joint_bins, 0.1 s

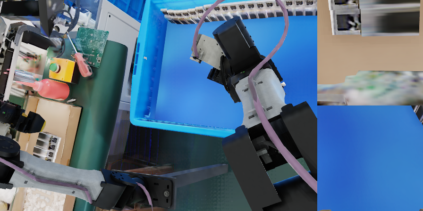R joints 27 106 49 6 -22 -32, 346 12 198, 35 59 -73, 90 -43 8, 53. L joints 60 120 104 -79 -10 -108, 168 575 282, -20 1 -98, 22 98 -3, 81. Camera 147 -192 882, 11 48 -87, 6 -88 -47

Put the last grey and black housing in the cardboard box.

125 130 132 116 128 109 145 128 128 128 128 127 128 178
